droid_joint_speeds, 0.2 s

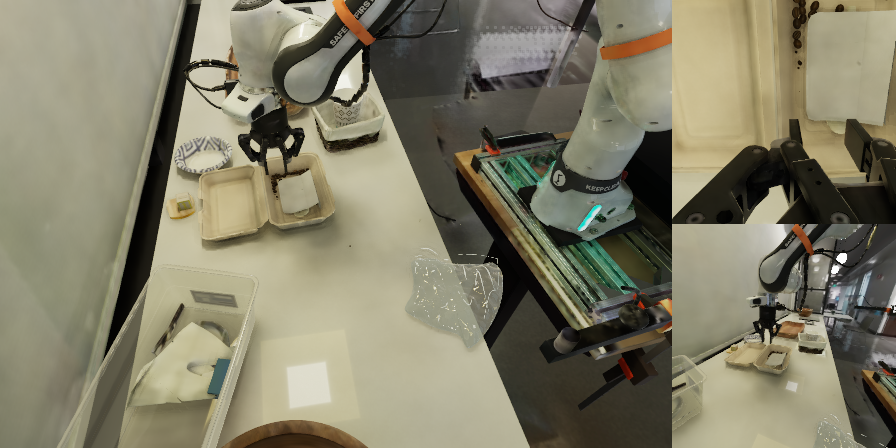R joints -25 30 6 -105 -4 136 -104, 611 -216 130, 1 0 -100, -100 6 -1, 39. Camera 651 474 716, -17 -64 -75, -97 25 0

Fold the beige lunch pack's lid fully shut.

[0.57, 0.07, -0.39, 0.01, -0.23, 0.17, 1.42, 0.57]
